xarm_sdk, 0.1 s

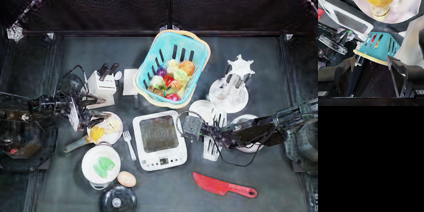R 19 -90 46, 30 40 -87, -95 24 -21, 3. L 70 196 131, 25 -86 -45, 83 42 -36, 62. Camera -278 23 980, 39 1 -92, 1 -100 -1
right.set_servo_cartesian([19.2, -89.8, 46.2, -166.2, 26.9, -98.0])
right.set_gripper_position(42)
left.set_servo_cartesian([69.9, 196.2, 131.4, -141.3, 55.2, 150.3])
left.set_gripper_position(850)

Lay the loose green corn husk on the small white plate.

right.set_servo_cartesian([53.1, -98.9, 45.9, -166.4, 25.6, -104.1])
right.set_gripper_position(0)
left.set_servo_cartesian([69.9, 196.2, 131.4, -141.3, 55.3, 150.3])
